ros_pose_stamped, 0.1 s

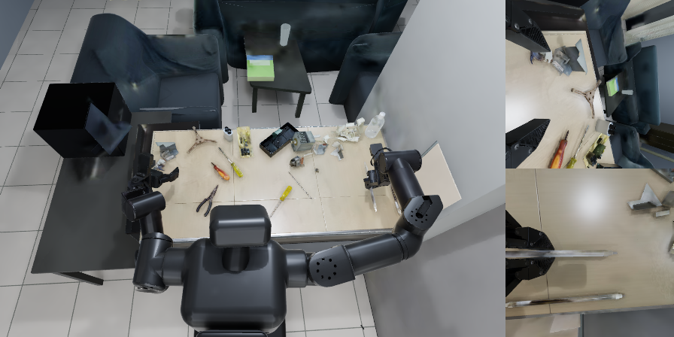R 431 -585 62, 16 -17 -97, 4 -98 18, 11. L 484 333 114, 78 -23 -59, -28 -96 0, 103. Camera -140 -28 1260, 47 -1 -88, 2 -100 2
right_pose: {position: {x: 0.4313, y: -0.5851, z: 0.0617}, orientation: {x: 0.993, y: 0.027, z: 0.078, w: 0.090}}
right_gripper: {position: 0.0113}
left_pose: {position: {x: 0.4841, y: 0.3329, z: 0.1136}, orientation: {x: 0.882, y: -0.127, z: 0.449, w: 0.063}}
left_gripper: {position: 0.1030}

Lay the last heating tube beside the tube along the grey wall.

right_pose: {position: {x: 0.4381, y: -0.6181, z: 0.0618}, orientation: {x: 0.992, y: 0.045, z: 0.077, w: 0.092}}
right_gripper: {position: 0.0000}
